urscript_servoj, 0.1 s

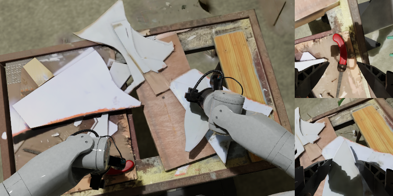R joints -88 -43 52 -107 96 18 -56, 370 -220 82, 45 -1 -90, -33 -93 -15, 65. L joints 59 -41 -11 -112 29 46 -67, 212 125 70, -7 -3 -100, -95 29 6, 76. Camera 98 13 1205, 26 -5 -97, -19 -98 0
servoj([-1.5370, -0.7570, 0.9032, -1.8597, 1.6703, 0.3131, -0.9807]) # right
rq_move(45) # right
servoj([1.0367, -0.7190, -0.1975, -1.9598, 0.5054, 0.7981, -1.1654]) # left
rq_move(10) # left

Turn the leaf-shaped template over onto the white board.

servoj([-1.6843, -0.6366, 1.0235, -1.8986, 1.7552, 0.1998, -0.6115]) # right
rq_move(93) # right
servoj([1.0588, -0.7352, -0.3701, -1.8850, 0.3044, 0.7779, -1.2244]) # left
rq_move(0) # left
